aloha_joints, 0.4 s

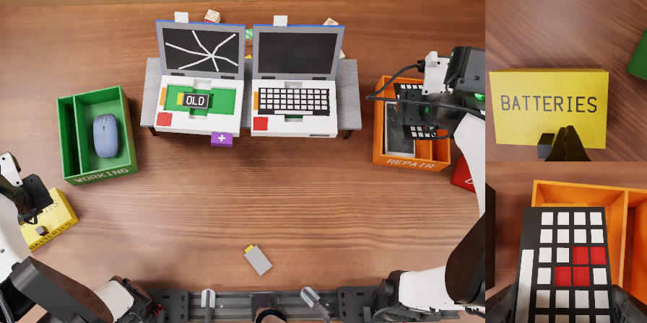R joints -12 92 66 -36 -4 -8, 385 -322 135, 47 -2 -88, -6 -100 -1, 64. L joints 45 81 53 -46 -1 12, 201 460 106, 19 21 -96, 54 -84 -8, 0. Camera 24 27 902, 31 1 -95, -2 -100 -2
[0.788, 1.412, 0.917, -0.797, -0.024, 0.215, 0.00, -0.218, 1.607, 1.146, -0.623, -0.075, -0.141, 0.67]

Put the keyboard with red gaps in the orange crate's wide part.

[0.788, 1.412, 0.917, -0.797, -0.024, 0.215, 0.00, -0.231, 1.682, 1.154, -0.583, -0.099, -0.086, 0.24]
